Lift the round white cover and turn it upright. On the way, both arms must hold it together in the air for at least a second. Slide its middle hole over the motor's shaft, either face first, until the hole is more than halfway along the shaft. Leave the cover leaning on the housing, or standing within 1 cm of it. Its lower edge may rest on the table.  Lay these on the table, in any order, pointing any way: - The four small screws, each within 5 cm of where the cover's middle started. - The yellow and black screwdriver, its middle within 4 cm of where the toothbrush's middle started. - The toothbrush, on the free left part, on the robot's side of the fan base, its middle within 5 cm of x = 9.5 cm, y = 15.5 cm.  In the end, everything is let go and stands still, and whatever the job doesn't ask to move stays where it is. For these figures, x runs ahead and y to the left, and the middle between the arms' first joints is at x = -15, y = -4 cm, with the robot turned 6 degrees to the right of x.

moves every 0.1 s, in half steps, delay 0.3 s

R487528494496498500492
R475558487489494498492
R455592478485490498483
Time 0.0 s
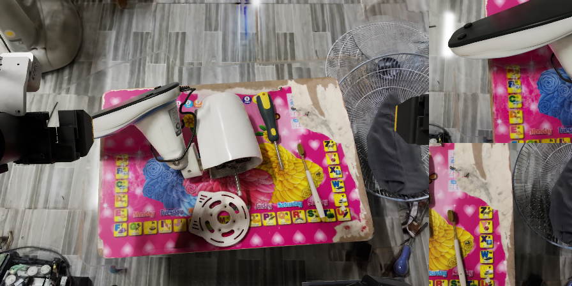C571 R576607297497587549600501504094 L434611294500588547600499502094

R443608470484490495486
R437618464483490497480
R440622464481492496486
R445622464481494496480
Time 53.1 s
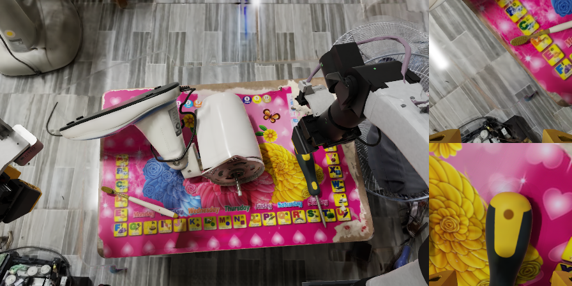C571 R548664311488599499592511537045 L420630278522594527580499440040

R490532594506414487490
R493536585506422487494
R494534560502440489495
R496530542499454490500
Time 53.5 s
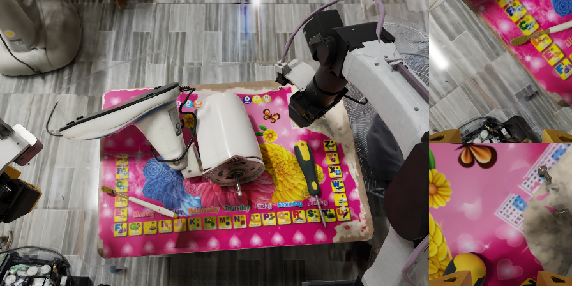C571 R546666327496600499570503572030 L420630278522594527580499440040

R495526523497470493500
R496522514496482495500
R496522507496490495500
R496522507496492495500
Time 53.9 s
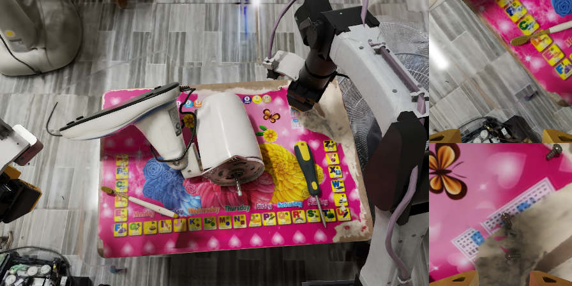C571 R546668335499600501551499586026 L420630278522594527580499440040

R494524506495494497500
R494524506497496498500
R495522501
R497512501
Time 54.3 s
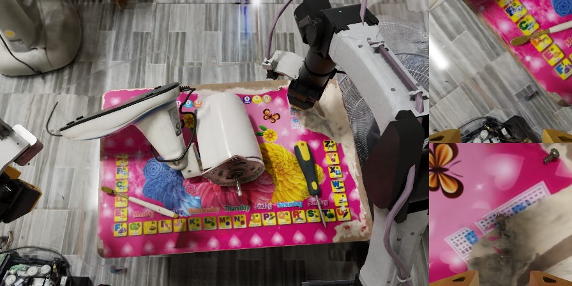C571 R546668335500600501548499588026 L420630278522594527580499440040

R500506500
hold
hold
hold
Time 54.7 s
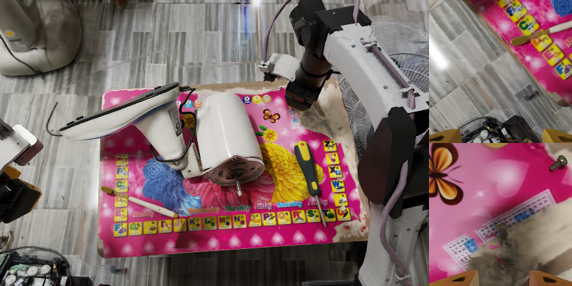C571 R545671335501600499547500588026 L420630278522594527580499440040

hold
R499518502500490500500
R497538501500480500500
R498554496498474499500
R501566482492472498500
R502558480490480497500
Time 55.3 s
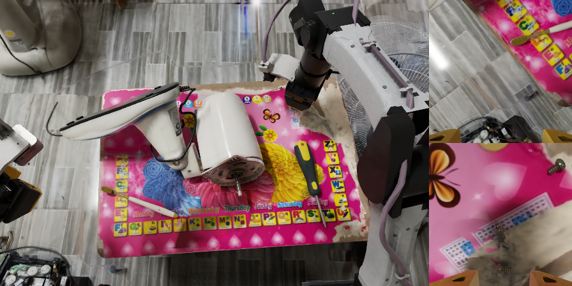C571 R545671337500600501545499589026 L420630278522594527580499440040

R502546480492486498500
R502532485494492499500
R500526484494496499500
R500522484494498499500
